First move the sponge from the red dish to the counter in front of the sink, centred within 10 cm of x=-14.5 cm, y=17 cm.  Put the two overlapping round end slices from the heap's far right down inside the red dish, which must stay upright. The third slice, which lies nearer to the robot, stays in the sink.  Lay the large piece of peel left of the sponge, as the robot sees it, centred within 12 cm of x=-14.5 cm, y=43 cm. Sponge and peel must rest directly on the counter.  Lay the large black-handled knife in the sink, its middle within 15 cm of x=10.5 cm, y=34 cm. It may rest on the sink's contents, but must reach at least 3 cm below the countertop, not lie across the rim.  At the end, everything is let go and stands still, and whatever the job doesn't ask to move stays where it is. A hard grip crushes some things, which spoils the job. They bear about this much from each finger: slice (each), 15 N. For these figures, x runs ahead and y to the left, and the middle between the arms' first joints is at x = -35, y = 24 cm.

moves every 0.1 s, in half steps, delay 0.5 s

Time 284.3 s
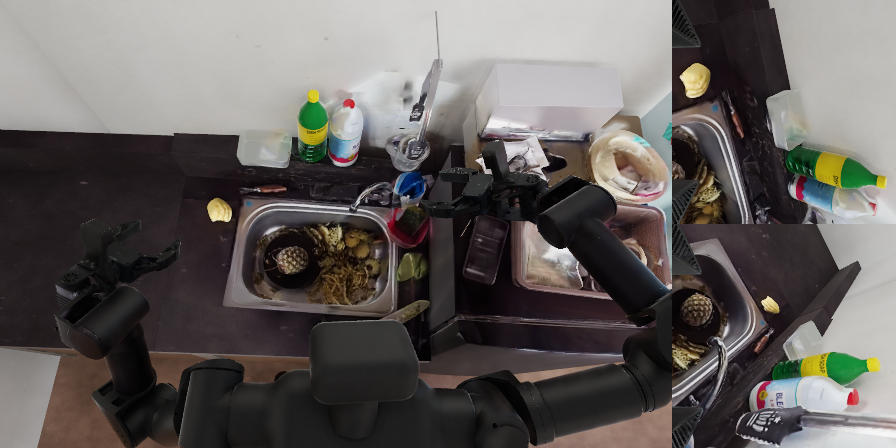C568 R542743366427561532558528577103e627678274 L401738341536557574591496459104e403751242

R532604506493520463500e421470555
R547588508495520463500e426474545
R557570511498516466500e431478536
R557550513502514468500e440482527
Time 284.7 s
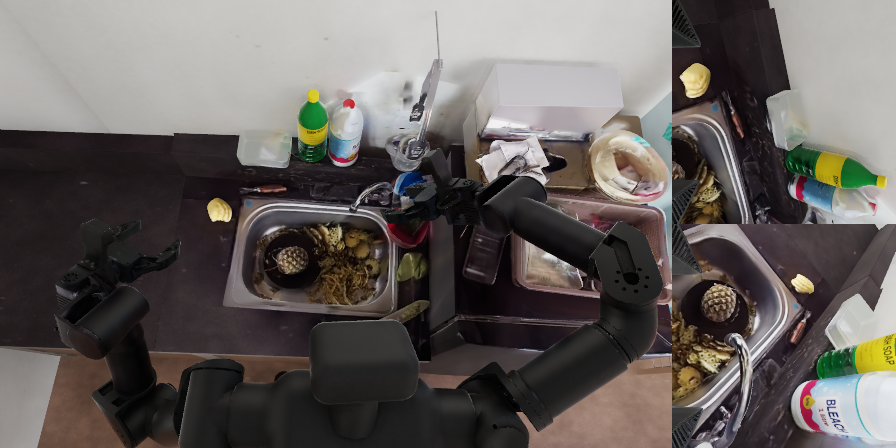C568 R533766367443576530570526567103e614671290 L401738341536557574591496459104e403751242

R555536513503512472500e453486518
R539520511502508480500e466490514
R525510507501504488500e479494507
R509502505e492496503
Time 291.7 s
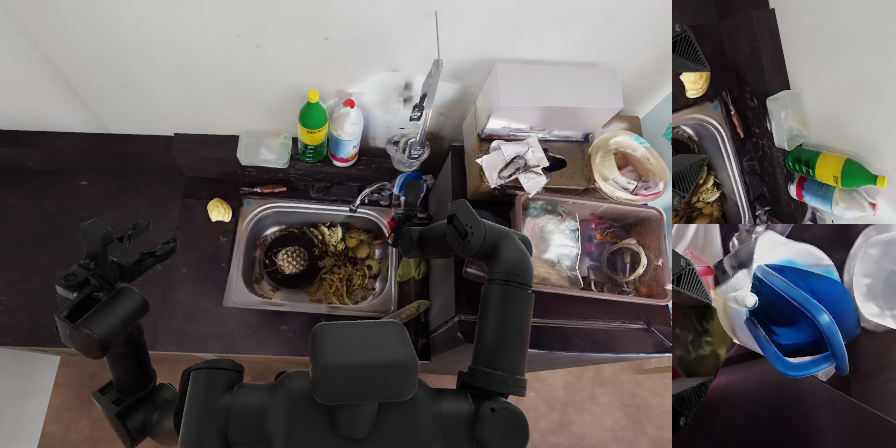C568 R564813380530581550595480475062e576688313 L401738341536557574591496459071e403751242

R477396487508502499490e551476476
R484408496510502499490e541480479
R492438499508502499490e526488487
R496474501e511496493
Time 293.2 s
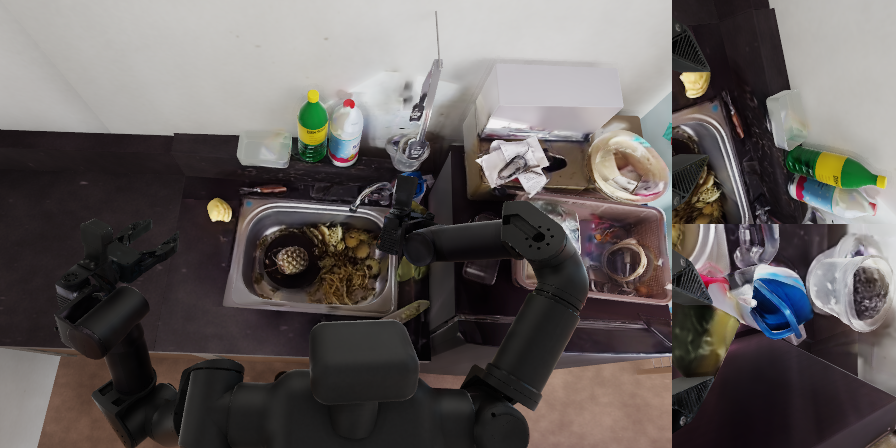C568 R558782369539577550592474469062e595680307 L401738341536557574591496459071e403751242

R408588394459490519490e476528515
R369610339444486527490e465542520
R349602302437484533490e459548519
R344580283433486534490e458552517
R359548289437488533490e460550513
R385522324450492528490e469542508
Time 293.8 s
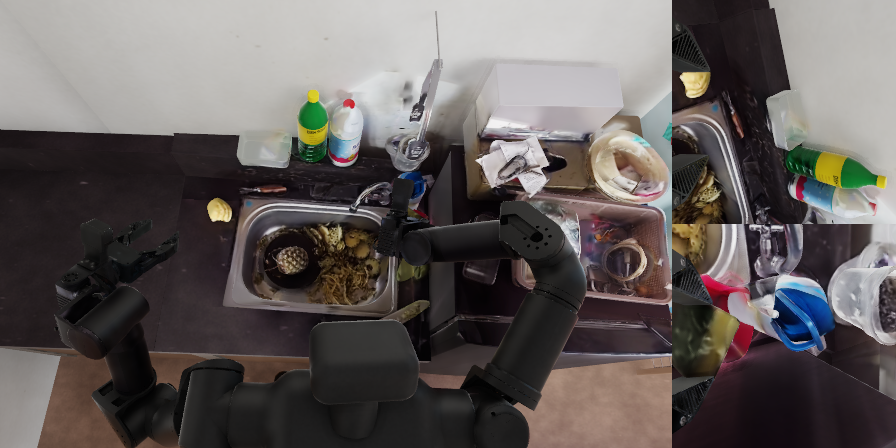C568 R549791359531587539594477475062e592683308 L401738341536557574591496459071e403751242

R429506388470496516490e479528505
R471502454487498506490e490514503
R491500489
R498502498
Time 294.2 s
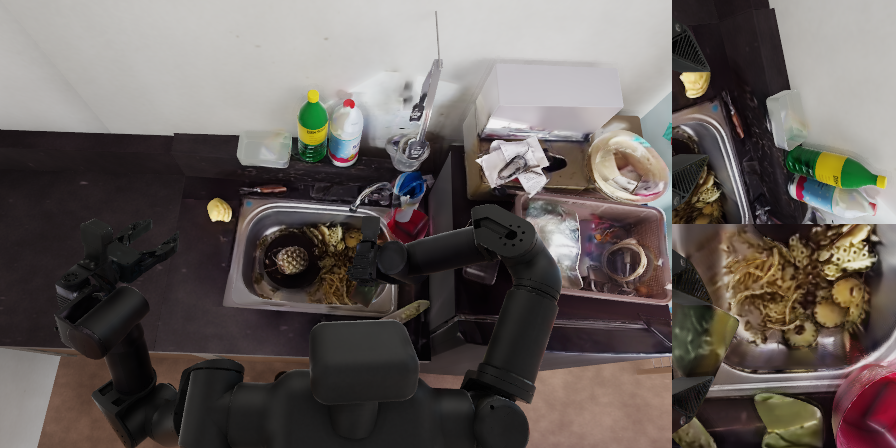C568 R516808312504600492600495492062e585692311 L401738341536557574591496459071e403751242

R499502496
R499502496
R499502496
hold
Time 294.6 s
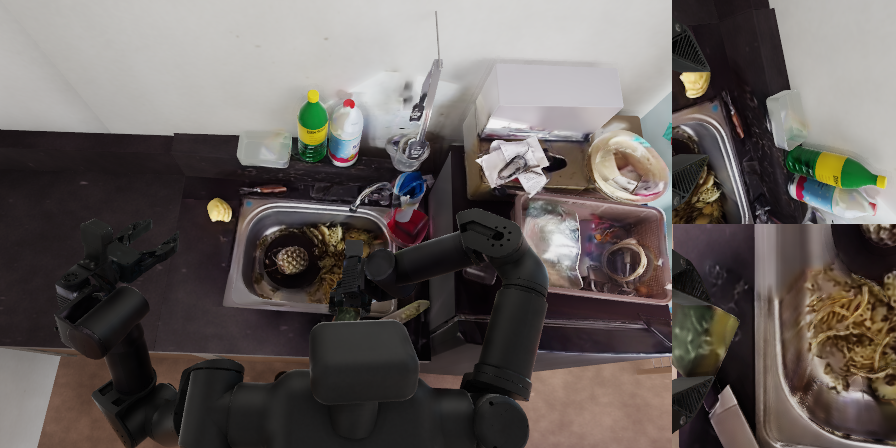C568 R510808303500599483600499494062e582695312 L401738341536557574591496459071e403751242

hold
R500500498500500500489
hold
hold
hold
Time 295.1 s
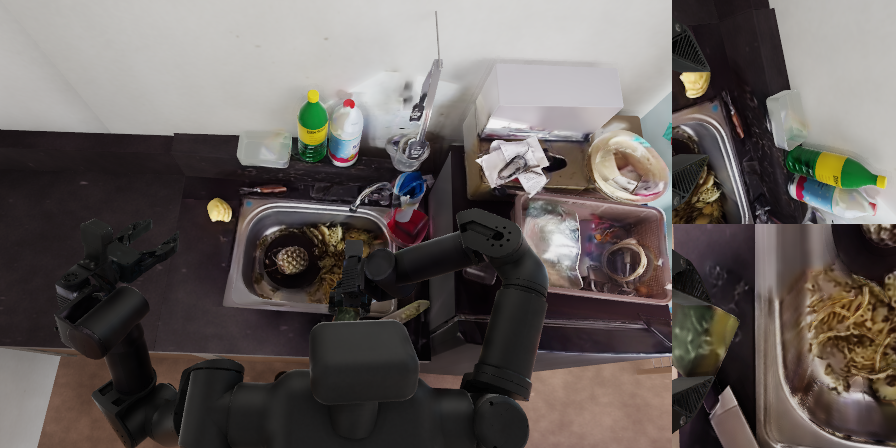C568 R510808303499598483600500494052e582695312 L401738341536557574591496459071e403751242

hold
hold
R500500502500500500527
R500500502500500500527
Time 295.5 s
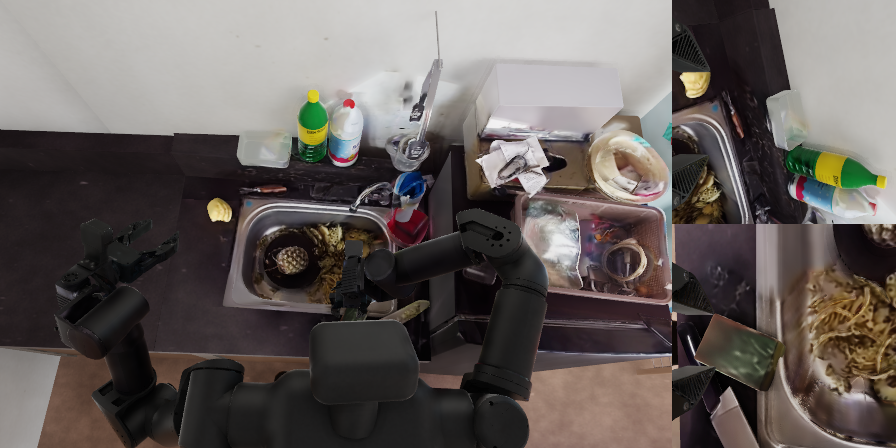C568 R510808302499598483600500494045e582695312 L401738341536557574591496459071e403751242

R500500500500500500520
R500500500500500500507
hold
hold
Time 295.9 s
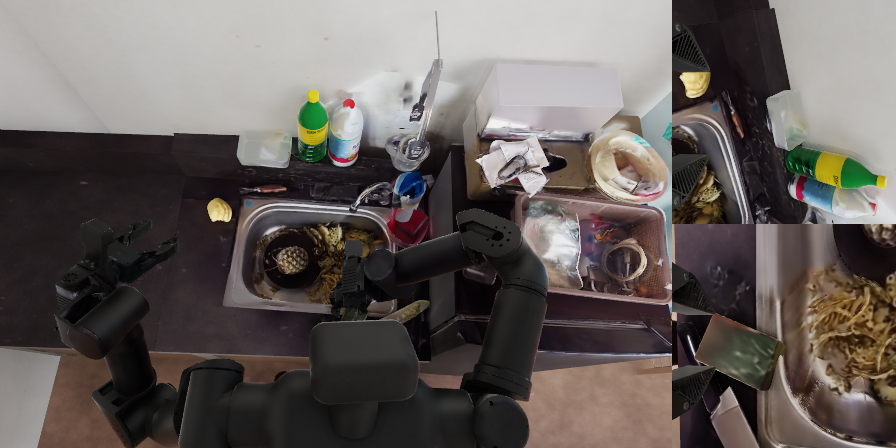C568 R510808302499598483600500494058e582695312 L401738341536557574591496459071e403751242

hold
hold
hold
hold
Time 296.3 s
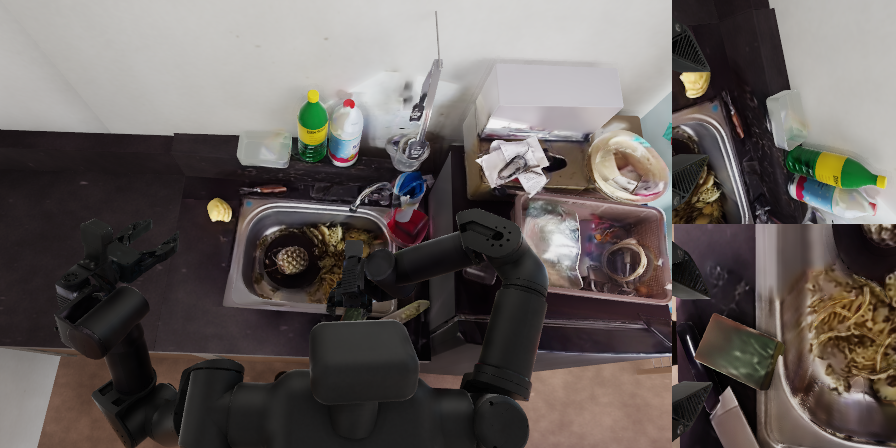C568 R510808302499598483600500494071e582696312 L401738341536557574591496459071e403751242

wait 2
R500504502502502500500e500504500
R499518506502512500500e502514498
R503534506504524500500e507528495
R511548509504534499500e511538493
R519554508504538499500e513544490
R525556507506538497500e514546488
R532550504507534495500e514542488
R529540498504526497500e511534489
R521526497502516498500e509522493
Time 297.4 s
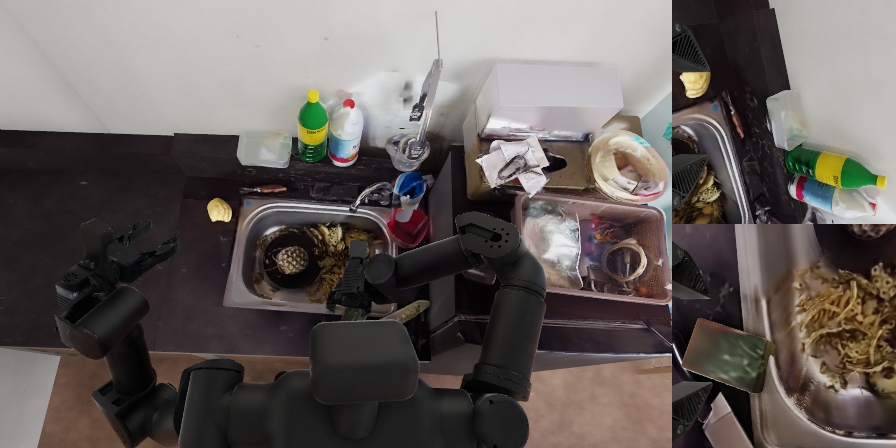C568 R510814305497599487598500478071e583700311 L401738341536557574591496459071e403751242

R511510495500506498500e504510497
R502502498
hold
hold
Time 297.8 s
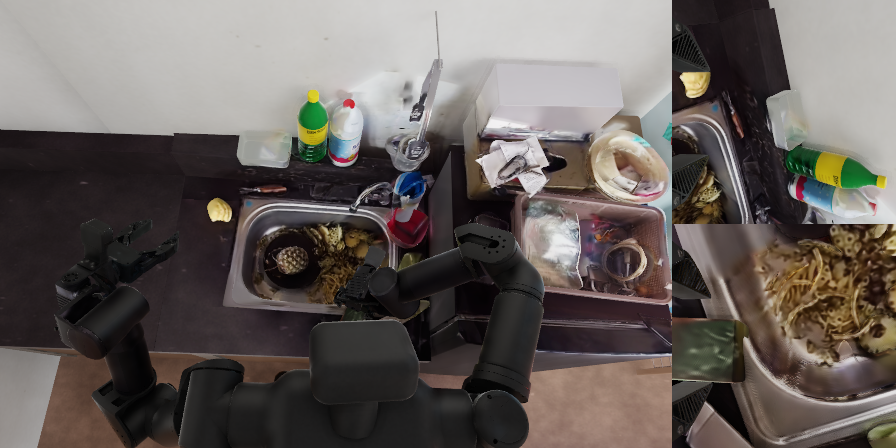C568 R515823308496600493589500455071e585707309 L401738341536557574591496459071e403751242

hold
R500516500e494508499
R500546498502500498500e480524500
R503554494502500496500e474528499
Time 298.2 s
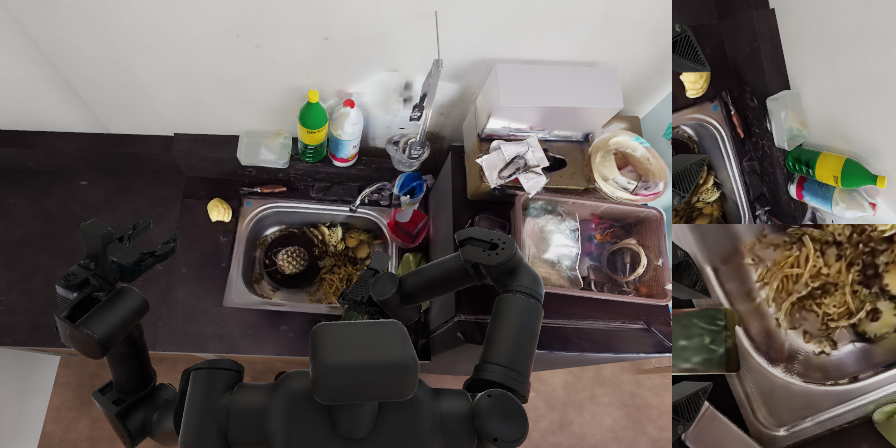C568 R517825307497600493588499452071e585710309 L401738341536557574591496459071e403751242

R503530492e486516500
R502508498
hold
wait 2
R500502500500500500473
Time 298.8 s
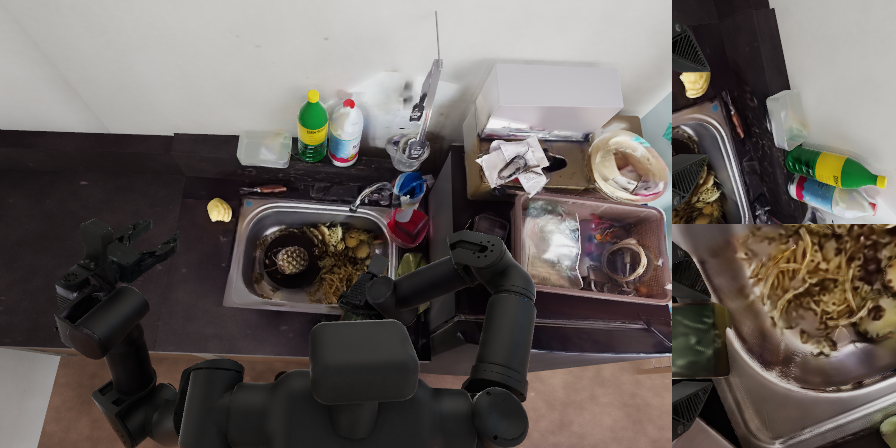C568 R517832307498600494588499452071e582713308 L401738341536557574591496459071e403751242

R500502500500500500473
R500500498500500500480
R500500498500500500488
R500500498500500500488
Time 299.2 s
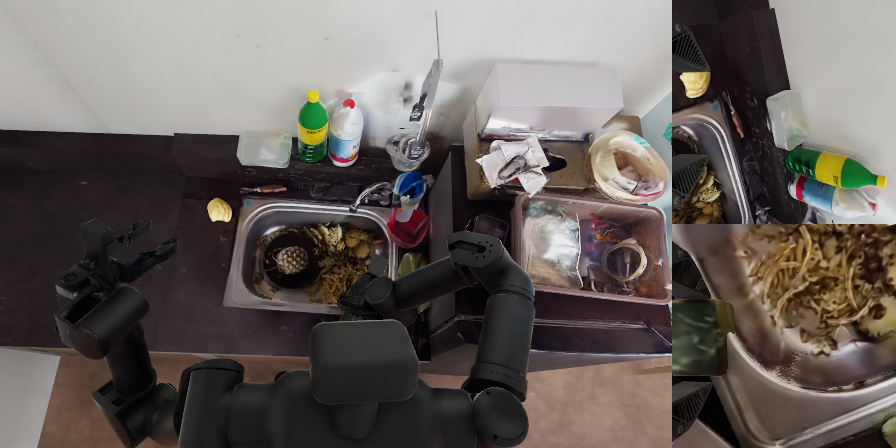C568 R517832307498600495588499452069e582713308 L401738341536557574591496459071e403751242

R500500498500500500488
hold
hold
hold
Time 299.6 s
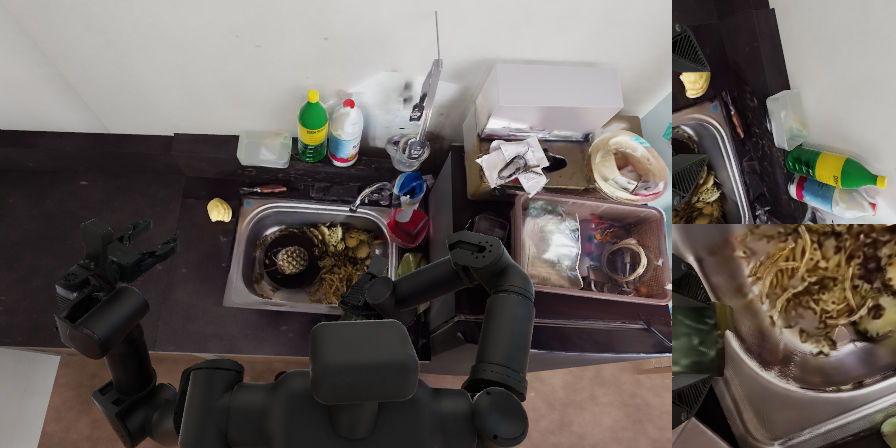C568 R517832307498600495588499452057e582712309 L401738341536557574591496459071e403751242

hold
R494484503502488502490e504484502
R485448508505460507490e511450509
R488418515507442507490e518422514
R502428518508452503490e515428510
R506464515506480501490e507462505
R505490509
R501498504
R499498506
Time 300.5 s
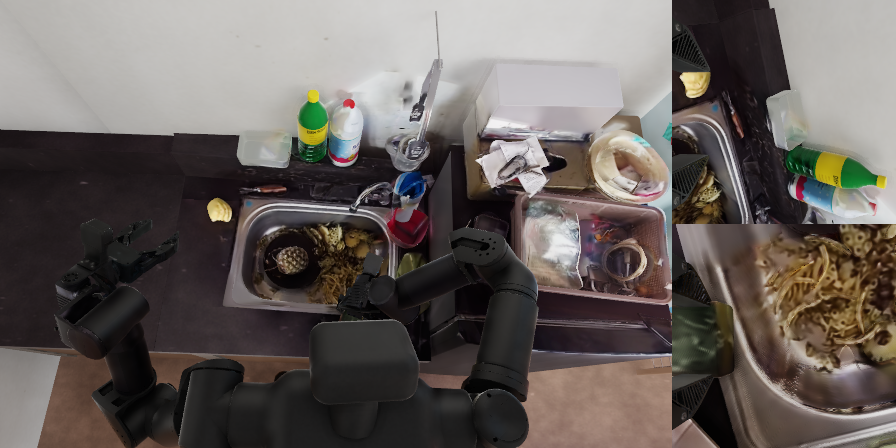C568 R514822307495600496598504480057e584706310 L401738341536557574591496459071e403751242

R499498506
R499498506
R500498504
hold
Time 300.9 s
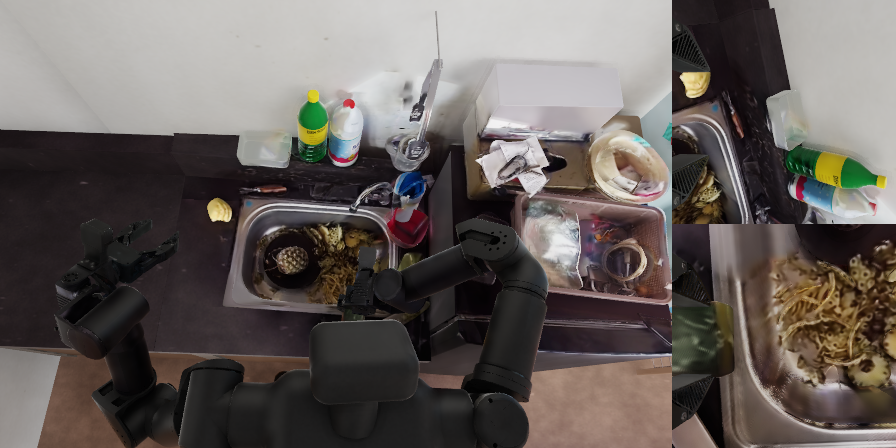C568 R515820307496600497599504485057e585701311 L401738341536557574591496459071e403751242

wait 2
R494498501500498502490e498500500
R478496501501490506490e496502501
R454492498504478513490e492504503
R433490490506468519490e486508502
R418488478505460523490e481512504
R411484469505452523490e479514503
R412482459507444523490e477516503
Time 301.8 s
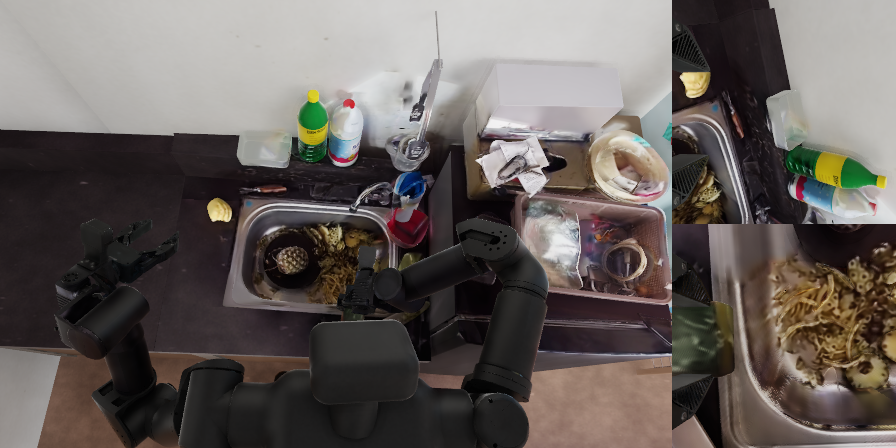C568 R512819309492600499599507490057e584701311 L401738341536557574591496459071e403751242

R418482449507438525490e475516503
R431486441507436521490e473516503
R449492441510434515490e471518502
R467500439509432511490e471518502
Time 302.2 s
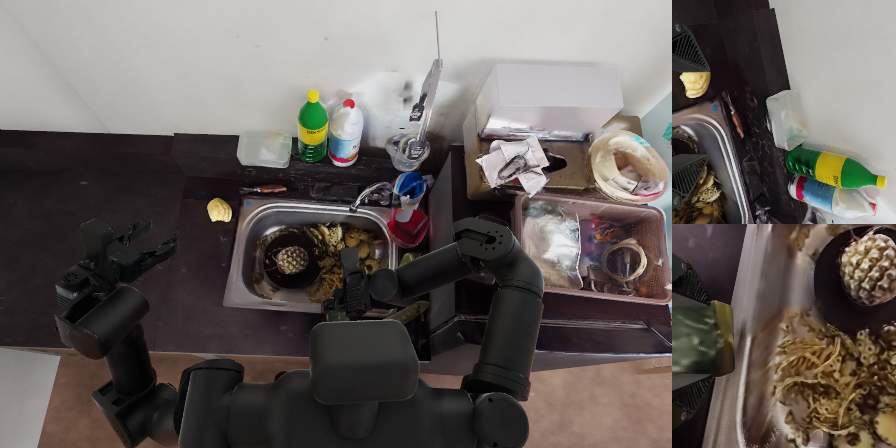C568 R495816304477597499595523523057e581703311 L401738341536557574591496459071e403751242

R486508450509434505490e472518501
R502514464512436501490e472518501
R515520478513442496490e472518499
R527526493515448490490e472518499
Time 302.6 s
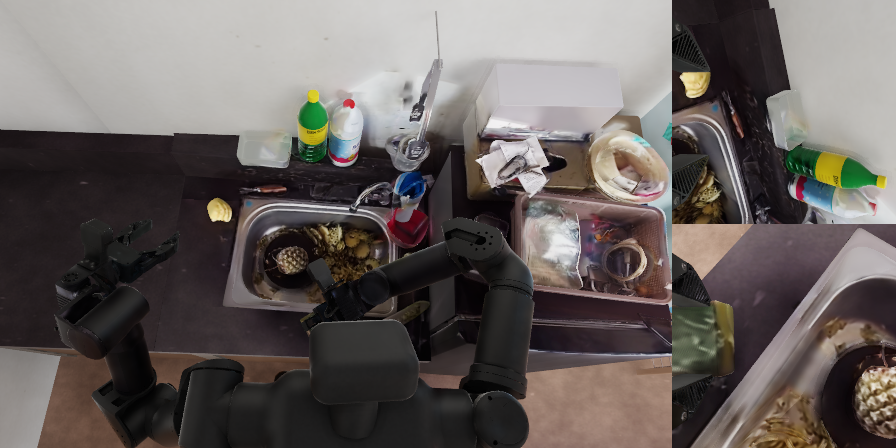C568 R484813295466594493572531562057e577705312 L401738341536557574591496459071e403751242

R531526508516452488490e474516499
R536524521514460486490e476514497
R533520530514468486490e480514498
R530516532512474485490e482512498
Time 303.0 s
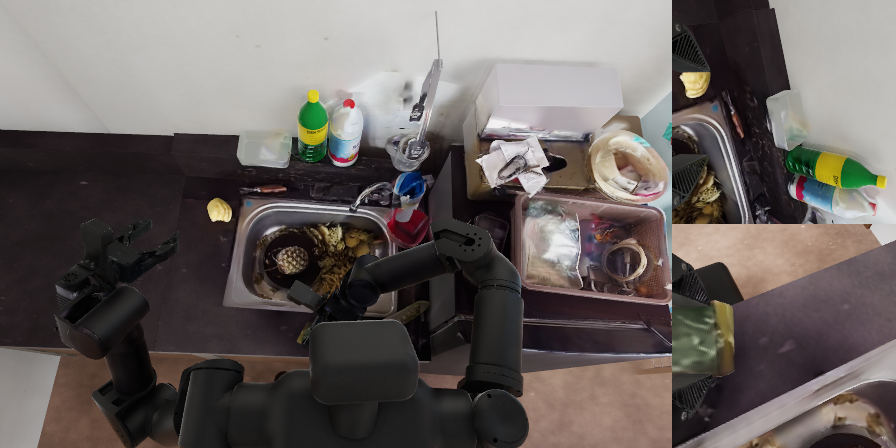C568 R486817288473595486531522593057e570709312 L401738341536557574591496459071e403751242

R525510527510482487490e484510498
R518506520509488491490e488508499
R509504511505492495490e492506499
R500502500e496504500
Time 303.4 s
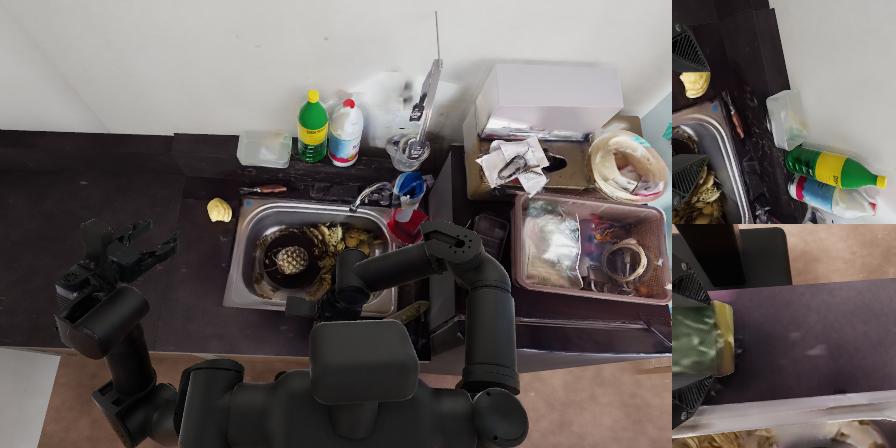C568 R493822293485598491507511599057e567711312 L401738341536557574591496459071e403751242

R496500498
R499500496
hold
hold
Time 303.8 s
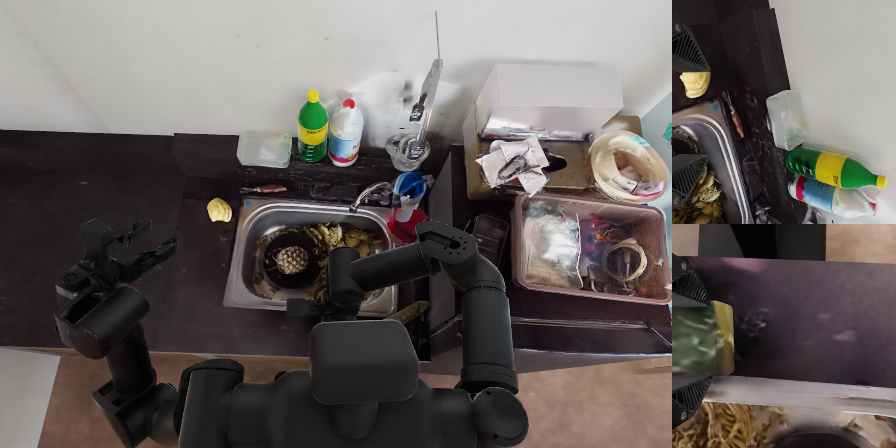C568 R498824298493600496497504600057e564712311 L401738341536557574591496459071e403751242

hold
R503518494502496498490e493514495
R508552487507490493490e475540487
R510562481507488491490e470546482
R505536478501494494490e483528490
R501510490
R502502496
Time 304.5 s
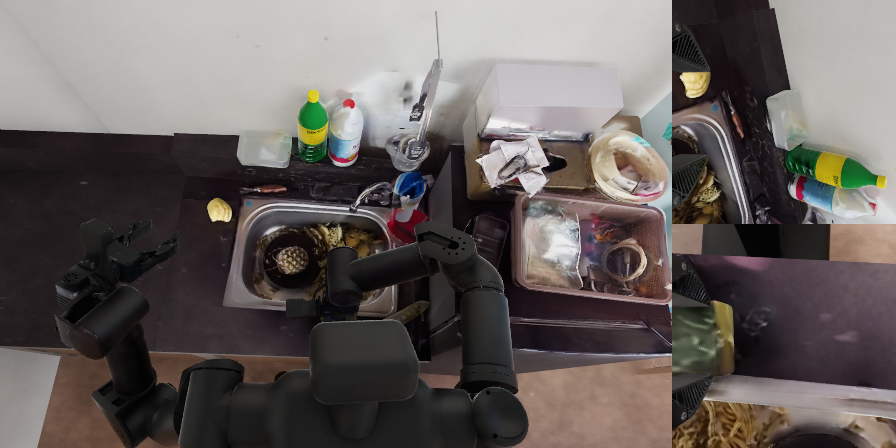C568 R497826298494600498495502600057e562715311 L401738341536557574591496459071e403751242

hold
hold
R502500498500500500520
R502500498500500500520
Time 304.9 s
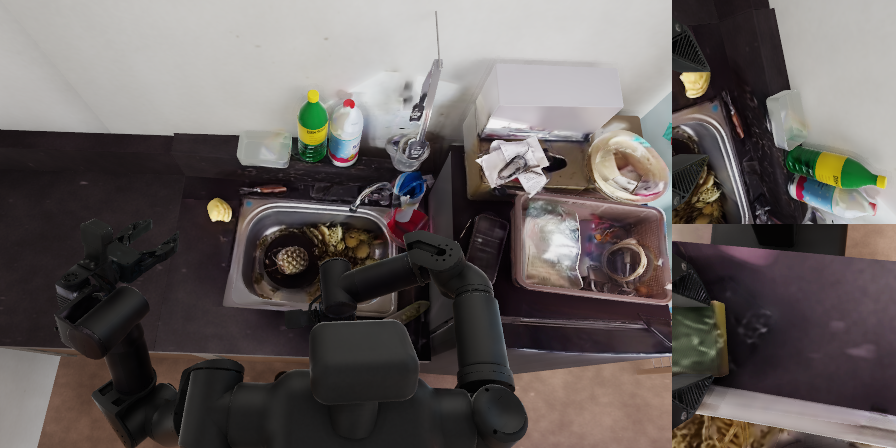C568 R498832296498600500491500600057e560719309 L401738341536557574591496459071e403751242

R502500500500500500515
R500502500500500500506
hold
hold
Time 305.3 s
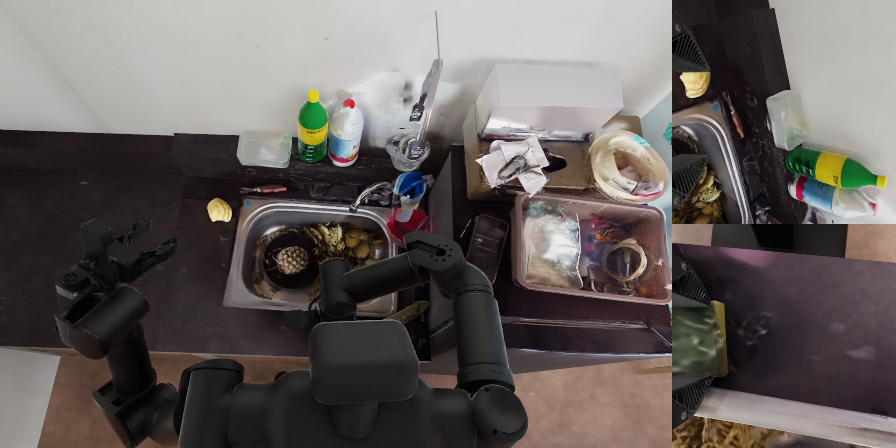C568 R498832296498600499491500600060e560719309 L401738341536557574591496459071e403751242

hold
hold
hold
hold
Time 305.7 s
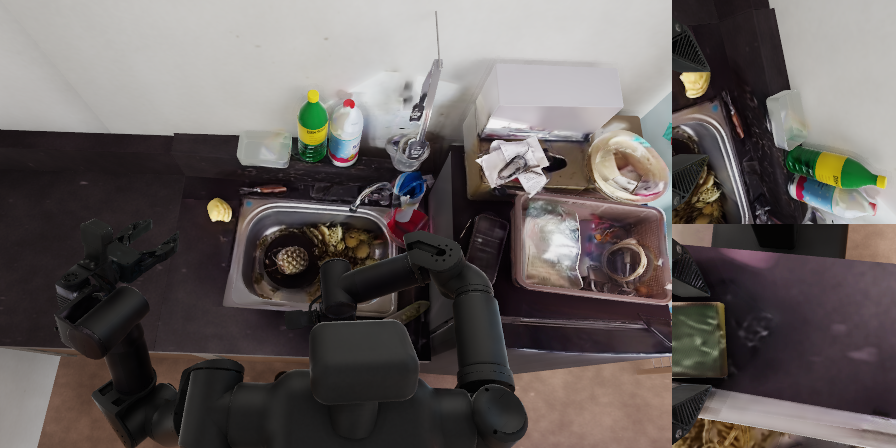C568 R498832296498600499491501600075e560719309 L401738341536557574591496459071e403751242

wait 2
R500498502500502500500e502498500
R501492506502508500500e506494503
R502484514504514502500e513488506
R503476525503522504500e521480509
R506468533505528505500e527474509
R511462542508534503500e529472510
R516456546510538499500e531470508
R524450551510542497500e531468508
R528448550509542495500e533464506
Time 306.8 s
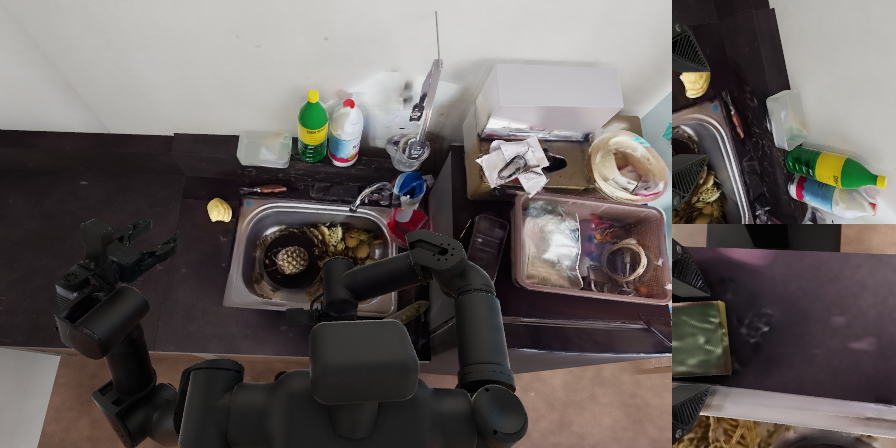C568 R499830297496600500501500600075e562717310 L401738341536557574591496459071e403751242

R536448551509540493500e532466506
R536450547509538491500e530468504
R539452541507536491500e528472501
R536458533505530491500e524474501
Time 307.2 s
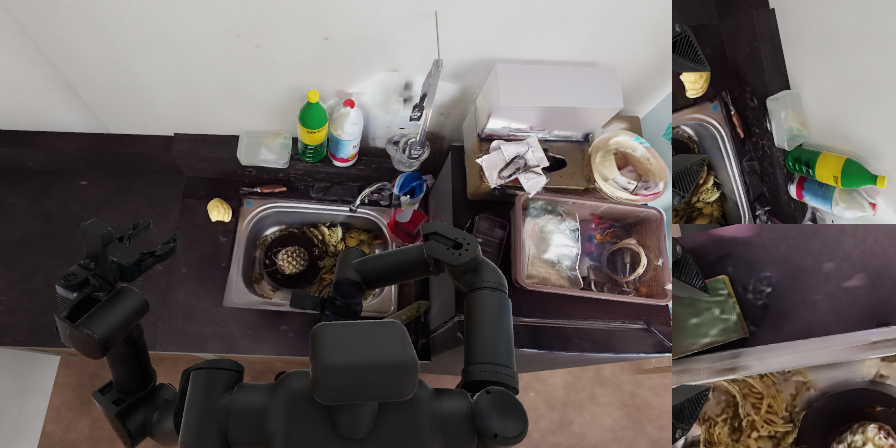C568 R503820305499600507532494594075e569711311 L401738341536557574591496459071e403751242

R529468524503522492500e518480500
R516480514502512496500e510488501
R507490509e504494500
R501494504
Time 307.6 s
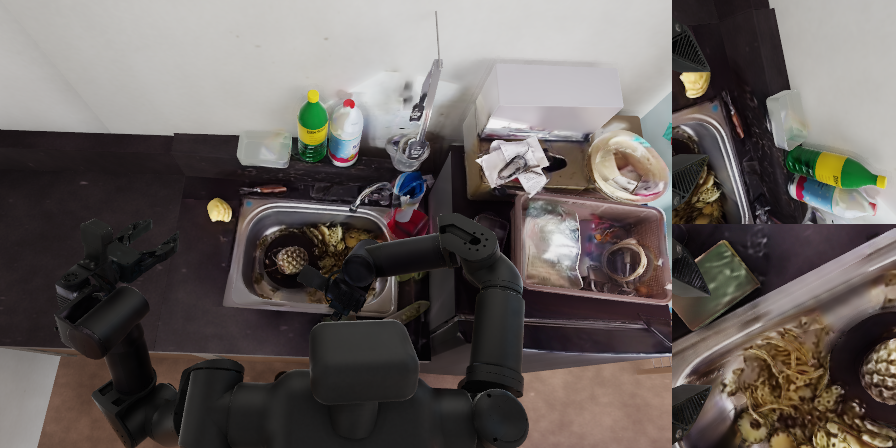C568 R510812313507599511554487583075e574706312 L401738341536557574591496459071e403751242

R500496502
hold
hold
hold
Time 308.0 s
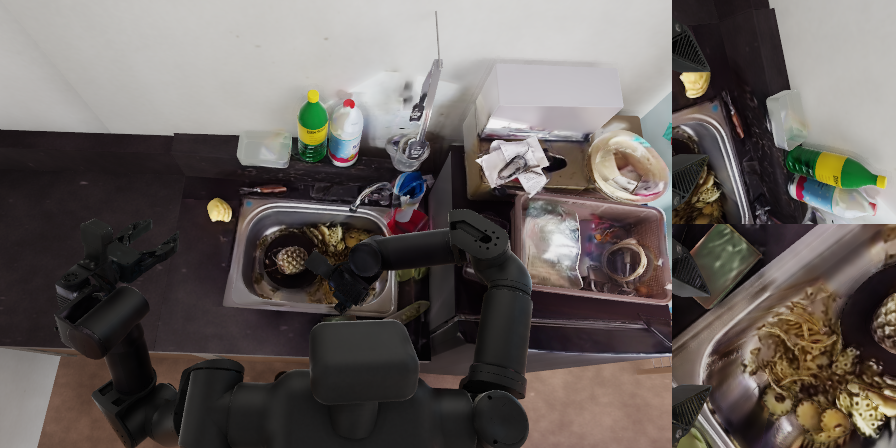C568 R514808316512599511562484577075e577704312 L401738341536557574591496459071e403751242

L503504504e500500502
L514516516498504500500e501500508
L529532530494510497500e502502516
L545548546493516495500e501500524
L561560558493520495500e502500531
L577572564490522497500e503500537
L592582568489522495500e505500541
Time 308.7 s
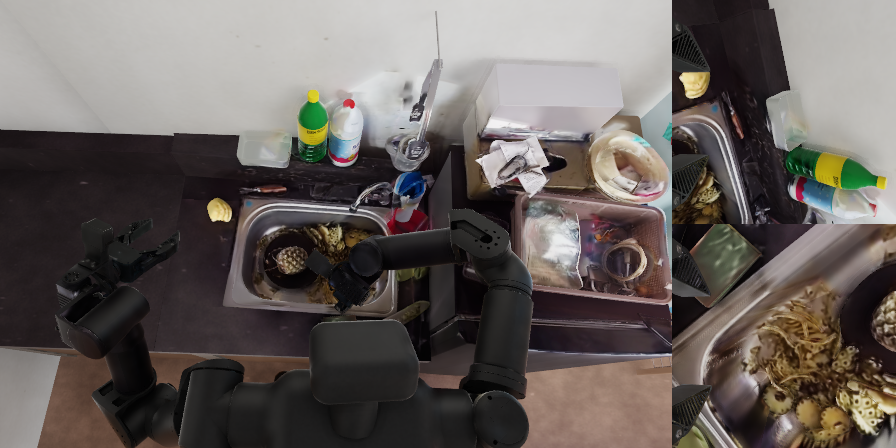C568 R514808316512599512562484577075e577703312 L403741343537557573590496457071e403751243

L607590566489524495500e504498545
L618596559489524495500e506496545
L625602552489522495500e506496545
L626608540486520496500e506494547
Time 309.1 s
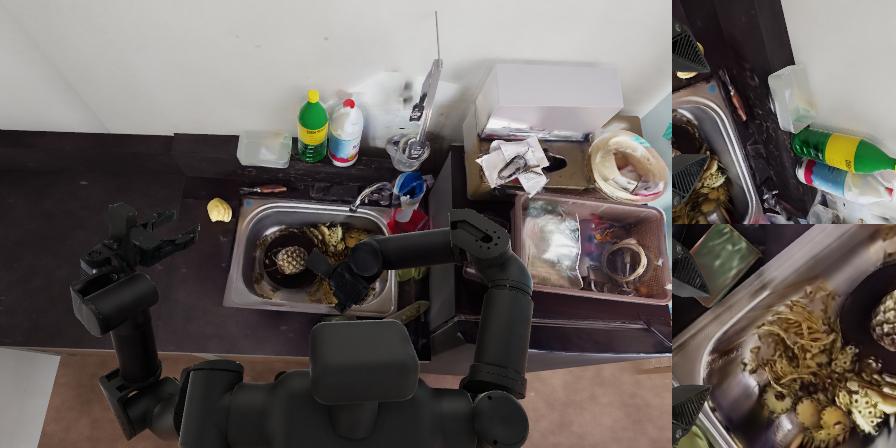C568 R514808316512599512562484577075e577703312 L416754355549560563583490445071e404751249

L622612527484516496500e506492545
L611612518486512498500e507492543
L596614508486508500500e507492539
L579614498484504502500e507492537
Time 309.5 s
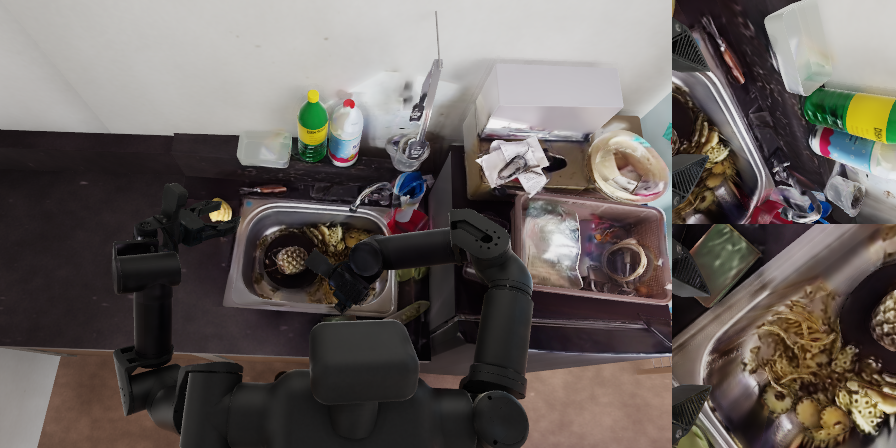C568 R514808316512599512562484577075e577703312 L441775367560562550573482434071e405751257

L560610491483500506500e506490533
L542604487485496508500e504490529
L524594487489494509500e503492523
L508584485489494509500e502492518
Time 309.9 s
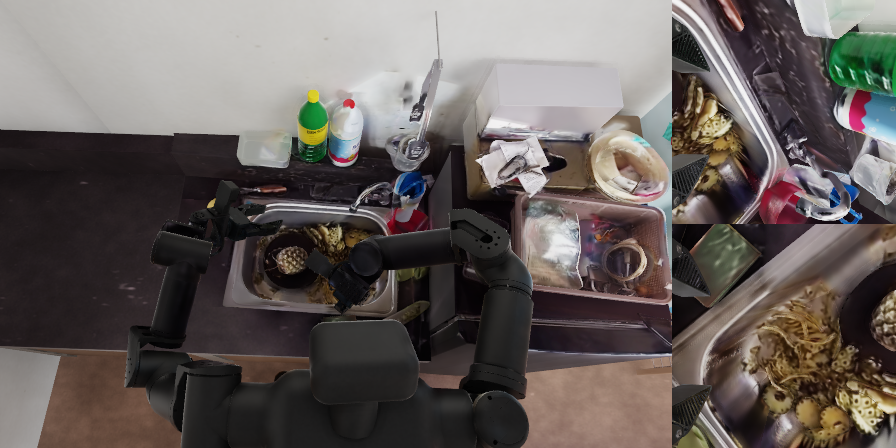C568 R514808316512599512562484577075e577703312 L462796370565565540568474431071e407750264

L498568486491494509500e500492516
L493548491495494507500e500494512
L493528495497498506500e499496508
L494512499e501498506
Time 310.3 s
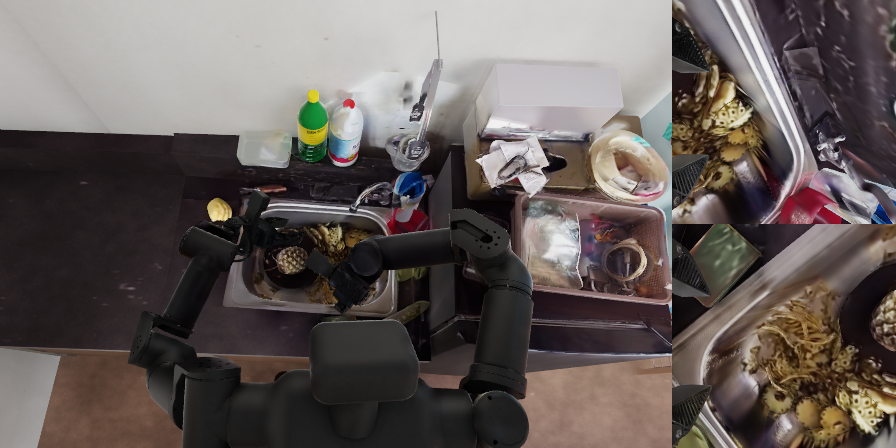C568 R514808316512599512562484577075e577703312 L472819368561572534571470437071e408748271

L496500503
hold
hold
hold
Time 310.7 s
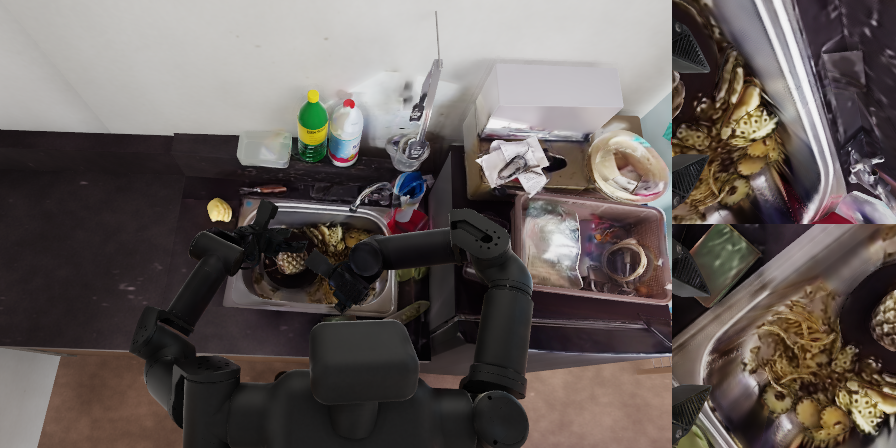C568 R514808316512599512562484577075e577703312 L472828365557576533574470440071e408747272

L506504503500498498500e504502502
L525516507500494498500e515508506
L553534515502490496500e533516512
L580544518503486494500e548522518
L591556517502482496500e560522522
L598560520502478498500e569522525
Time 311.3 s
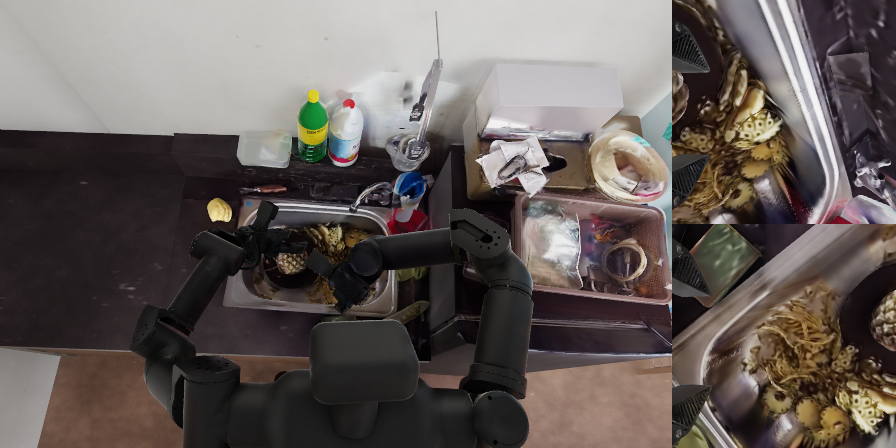C568 R514808316512599512562484577075e577703312 L472829367556576534575471441071e410748274

L595564518502474500500e579520526
L587560517503470504500e583518527
L571556513503468510500e584512525
L555548511502470512500e584508523
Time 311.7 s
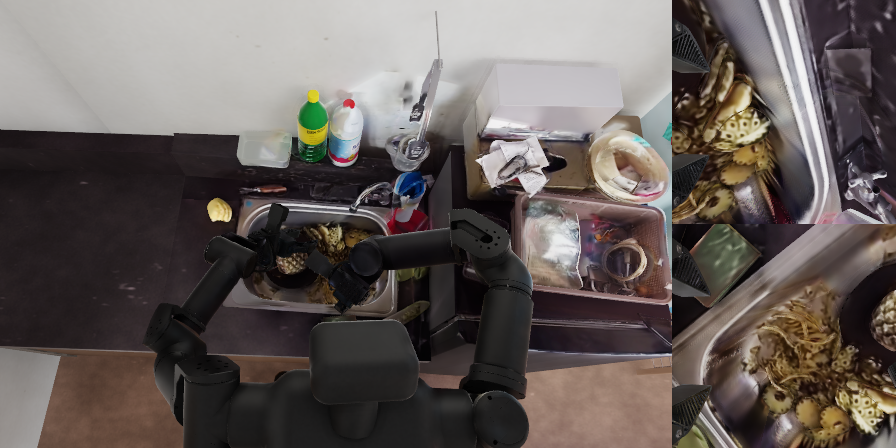C568 R514808316512599512562484577075e577703312 L483837371553574542581470449071e417751276

L539536511504472515500e580502520
L521526509504472517500e570498517
L513514508504476515500e561496514
L507506507504484513500e545496510
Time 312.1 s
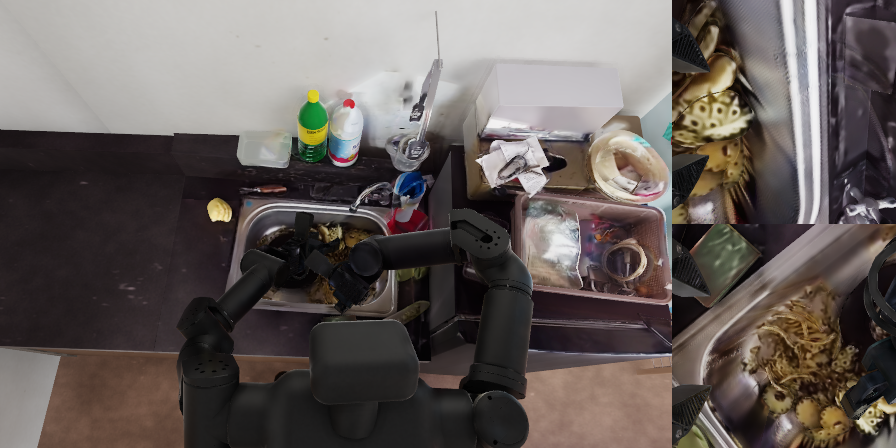C568 R514808316512599512562484577075e577703312 L498850375539574554592475469071e432754281

L505502505503492508500e528498505
L506500503e512498501
L504498500
L504498500
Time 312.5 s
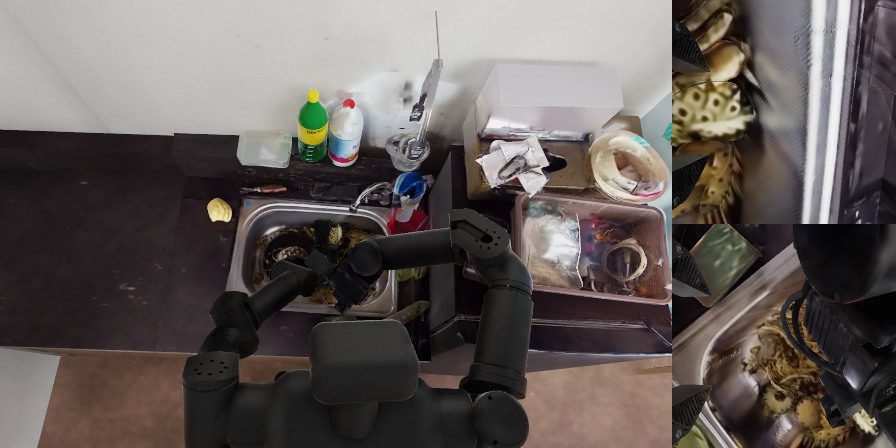C568 R514808316512599512562484577075e577703312 L502856377516576563599487490071e446755284

L504498500
hold
hold
R500500500500500500492 L502498500500500498492
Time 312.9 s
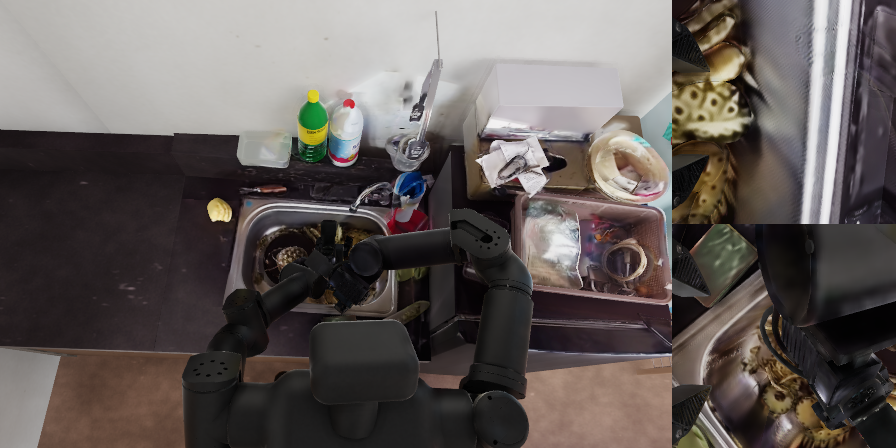C568 R514808316512599512562484577075e577703312 L502856378513576564599490492071e450754285

R500500500500500500492 L502500500500500500492
R500500500500500500489 L502500500500500500484
R500500500500500500493 L500500500500500500484
L502500498500500500484
L500500500500500500484
L496502500500500500484
L494502499500498500484
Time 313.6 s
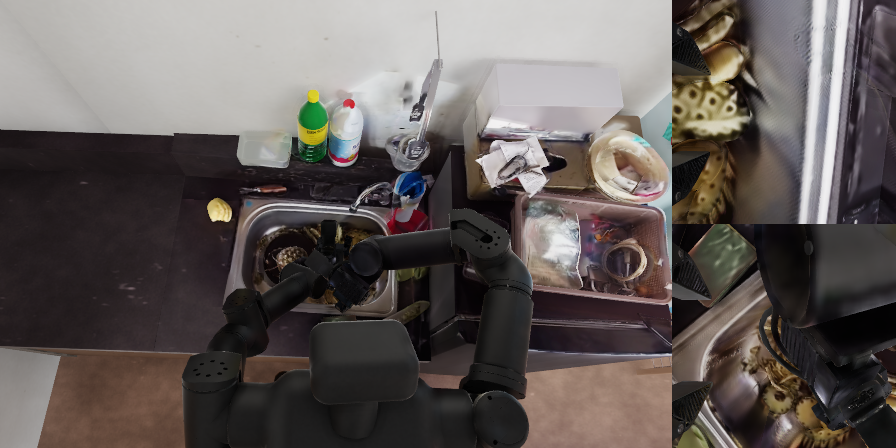C568 R514808316512599512562484577066e577703312 L502856378513575564599490492060e450754285

L494502499500498500484
L496502500500500500492
L496502500500500500492
L496502500500500500492
